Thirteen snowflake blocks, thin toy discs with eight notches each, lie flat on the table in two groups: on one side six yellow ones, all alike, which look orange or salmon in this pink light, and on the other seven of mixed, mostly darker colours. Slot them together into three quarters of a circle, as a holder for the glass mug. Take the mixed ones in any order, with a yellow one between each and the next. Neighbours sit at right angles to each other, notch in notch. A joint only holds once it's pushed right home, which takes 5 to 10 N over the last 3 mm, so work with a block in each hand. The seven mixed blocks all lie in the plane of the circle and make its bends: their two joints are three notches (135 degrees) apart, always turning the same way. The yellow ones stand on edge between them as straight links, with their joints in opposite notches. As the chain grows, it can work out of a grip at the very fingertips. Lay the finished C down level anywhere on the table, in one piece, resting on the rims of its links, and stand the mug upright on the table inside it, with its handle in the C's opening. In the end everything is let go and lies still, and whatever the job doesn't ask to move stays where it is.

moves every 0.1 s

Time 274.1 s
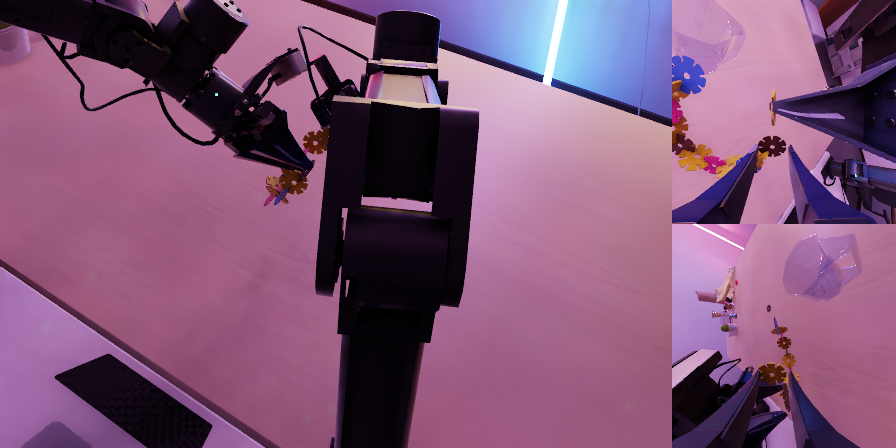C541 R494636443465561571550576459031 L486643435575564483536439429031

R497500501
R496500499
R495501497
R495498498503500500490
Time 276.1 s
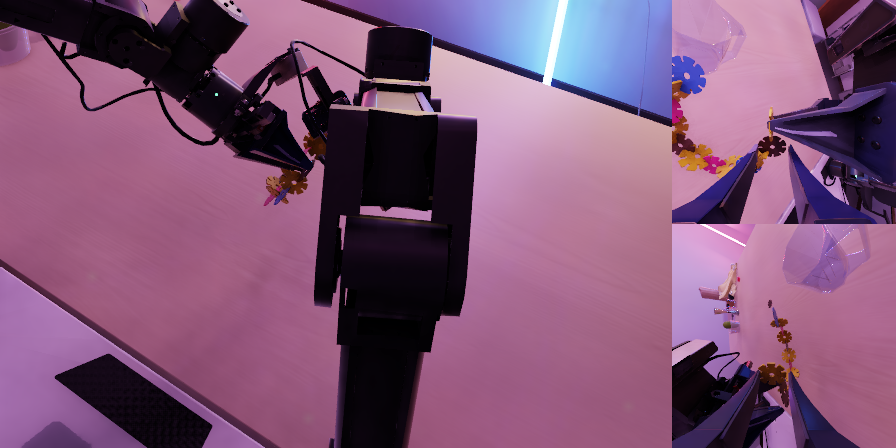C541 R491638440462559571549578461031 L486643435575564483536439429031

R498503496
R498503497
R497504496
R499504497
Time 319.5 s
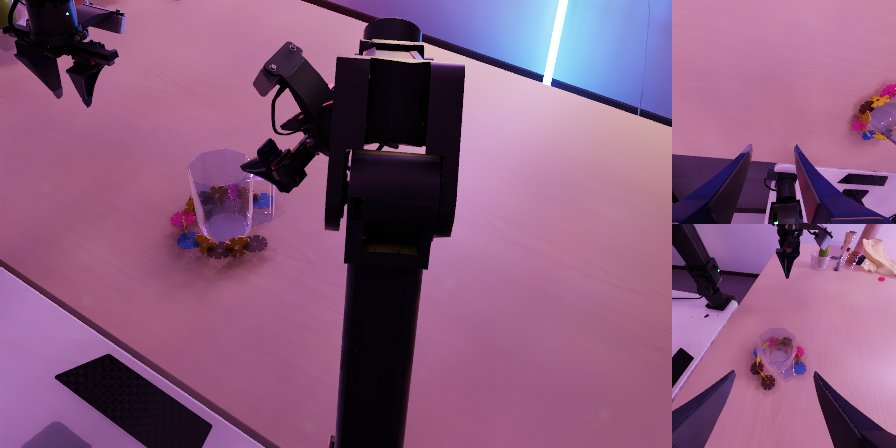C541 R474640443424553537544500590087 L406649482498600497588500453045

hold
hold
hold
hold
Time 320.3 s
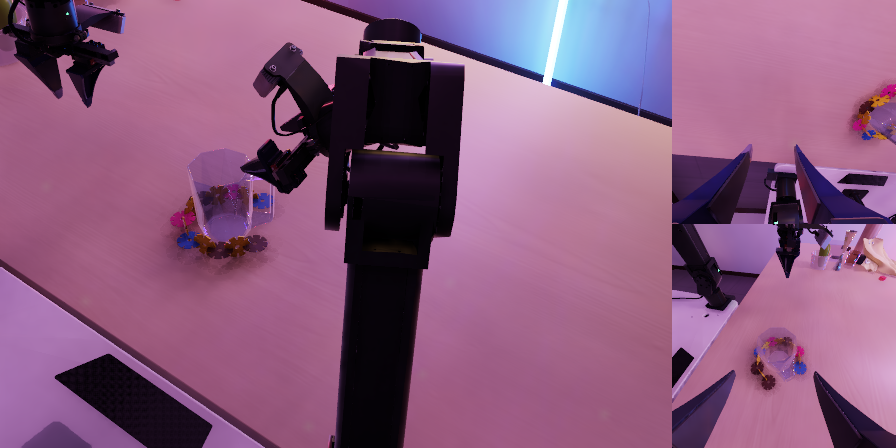C541 R474640443424553537544501590087 L406649482498600497588500453045

done
